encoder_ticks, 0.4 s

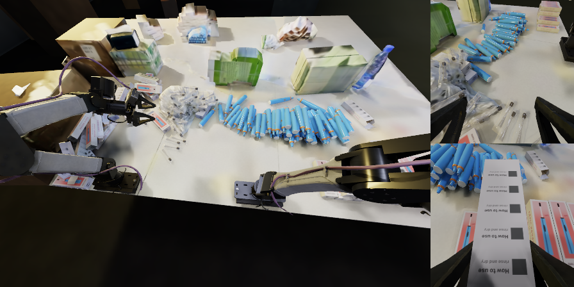R joints -105 117 101 -88 -52 -116, 34 -681 209, 79 -7 -61, 1 -99 13, 49. L joints -1 70 42 -30 63 53, 254 157 216, 23 -90 -38, -97 -26 2, 73. Camera -157 -176 656, 52 9 -85, 10 -99 -5
850,3375,3195,1051,1462,728,49,2042,2839,2527,1710,2769,2653,73

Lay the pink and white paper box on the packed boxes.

825,3415,3248,1041,1454,757,47,2042,2839,2527,1710,2769,2653,74
